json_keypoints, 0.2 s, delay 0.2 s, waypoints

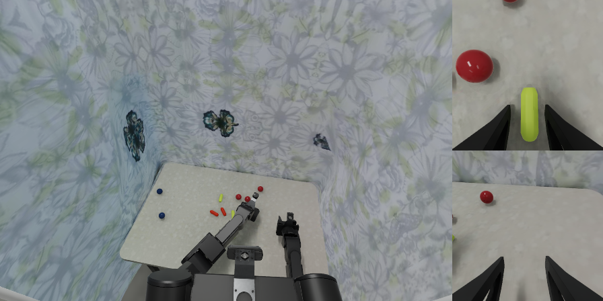R 434 -241 67, 92 -1 -40, -2 -100 -1, 44. L 498 -81 14, 49 -29 -82, -51 -86 0, 37. Camera -121 46 1162, 68 2 -73, 3 -100 1
{"right": {"points": [323.5, -239.3, 114.9, 434.0, -208.8, 67.3, 433.1, -272.7, 66.9]}, "left": {"points": [438.9, -45.9, 112.7, 483.5, -105.7, 14.5, 512.4, -56.7, 14.3]}}

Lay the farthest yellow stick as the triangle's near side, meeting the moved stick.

{"right": {"points": [323.5, -239.6, 114.9, 434.1, -209.1, 67.2, 432.9, -273.6, 66.9]}, "left": {"points": [434.0, -43.1, 126.5, 478.9, -103.0, 28.4, 508.3, -53.2, 28.5]}}
